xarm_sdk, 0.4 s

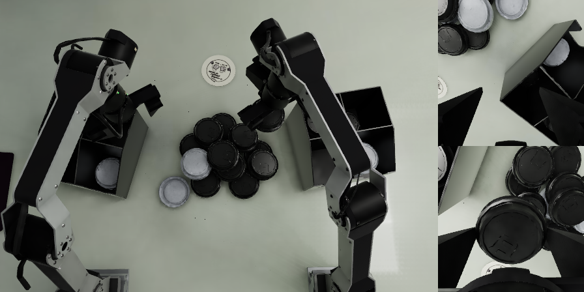R 391 -120 172, -5 5 -100, -59 80 6, 82. L 368 185 187, 0 0 -100, -49 87 0, 87. Camera 151 -2 856, 23 -1 -97, -2 -100 1
right.set_servo_cartesian([391.1, -120.1, 172.1, 176.4, -0.5, -143.7])
right.set_gripper_position(794)
left.set_servo_cartesian([367.6, 184.9, 186.9, 179.9, -0.1, -150.7])
left.set_gripper_position(839)

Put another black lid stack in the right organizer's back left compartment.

right.set_servo_cartesian([393.1, -205.1, 187.4, 178.5, -0.6, -132.7])
right.set_gripper_position(689)
left.set_servo_cartesian([333.5, 56.4, 152.6, 179.7, 0.0, -155.1])
left.set_gripper_position(850)
